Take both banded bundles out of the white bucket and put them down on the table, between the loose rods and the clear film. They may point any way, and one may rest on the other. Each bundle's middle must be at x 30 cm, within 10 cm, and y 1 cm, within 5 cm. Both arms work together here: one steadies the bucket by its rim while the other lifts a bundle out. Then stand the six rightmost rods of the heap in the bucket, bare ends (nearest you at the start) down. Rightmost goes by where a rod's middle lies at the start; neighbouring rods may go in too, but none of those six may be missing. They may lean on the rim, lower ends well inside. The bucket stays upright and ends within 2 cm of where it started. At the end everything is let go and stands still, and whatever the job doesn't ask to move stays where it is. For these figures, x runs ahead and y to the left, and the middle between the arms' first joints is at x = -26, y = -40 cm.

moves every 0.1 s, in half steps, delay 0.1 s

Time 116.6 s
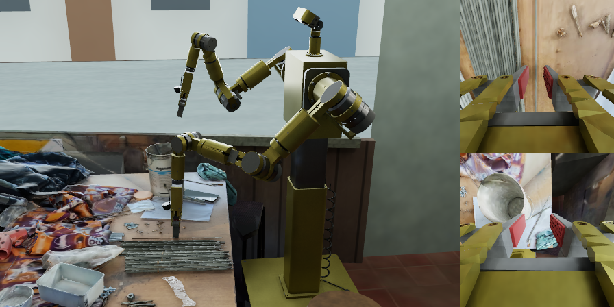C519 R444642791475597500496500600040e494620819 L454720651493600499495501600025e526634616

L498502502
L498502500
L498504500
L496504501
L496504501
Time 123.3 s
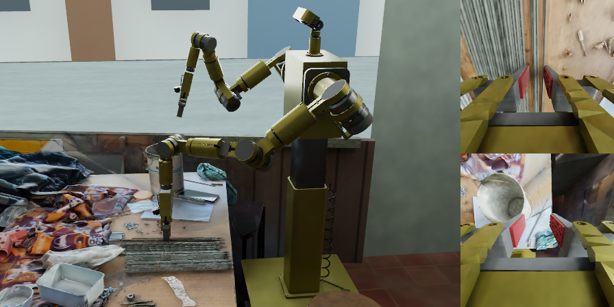C519 R444642791475597500496500600040e494620819 L446721647496600505496495600025e520625618

L507500525
L507500527
L504500517
L508498497502502500495
L516496484504500501495
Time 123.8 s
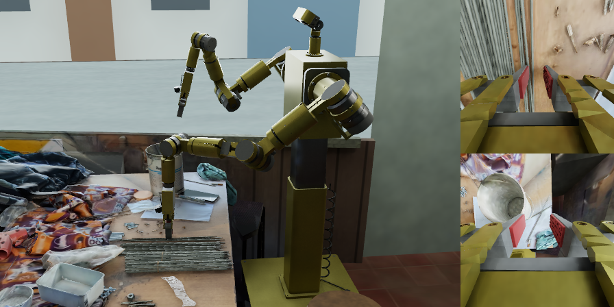C519 R444642791475597500496500600040e494620819 L447721653496600505497495600024e521626619

L517496480504500501493
L517498480504500499493
L517496480504500501493
L517496478504500501494
L517498478504500499495
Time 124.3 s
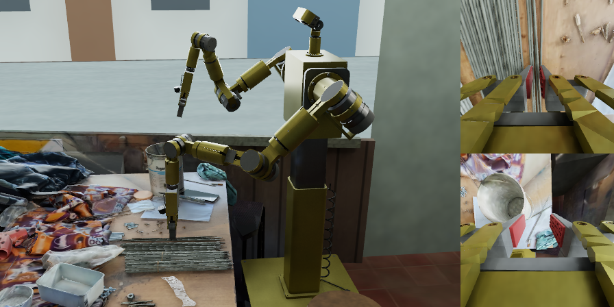C519 R444642791475597500496500600040e494620819 L452720648496600509497491600011e525631610

L517496480504500501495
L500504488504500501495
L482514498
L486510498
L494508503
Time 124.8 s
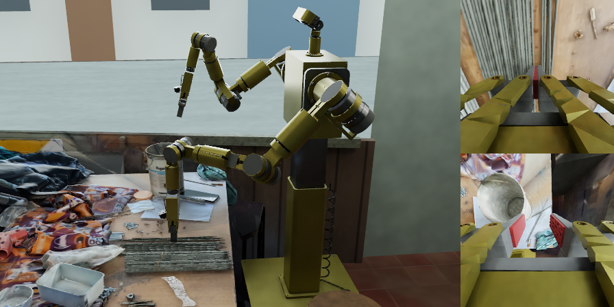C519 R444642791475597500496500600040e494620819 L453722644497599511496489599000e527632606

L498512500500500500507
L499506508
L500502516
L499502522
L499500524
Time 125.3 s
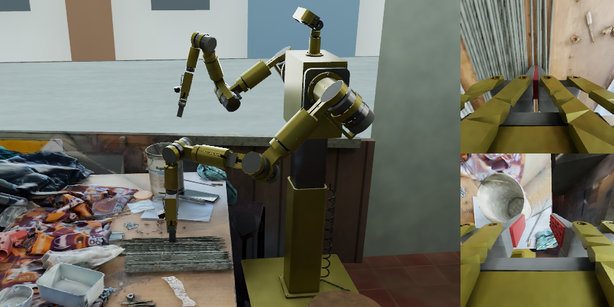C519 R444642791475597500496500600040e494620819 L451723646496599511497488599000e526632608

L500500516
L501492506
L502482500
L490482501491500507518
L478482501484498512518
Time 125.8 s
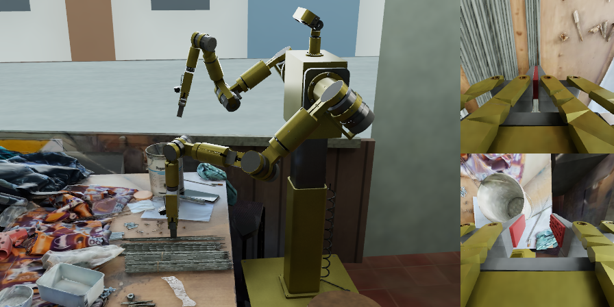C519 R444642791475597500496500600040e494620819 L451721649495599510497489599001e525632610

L477482503484500512532
L479482503484500512521
L481484504491500507513
L482486502
L488490500
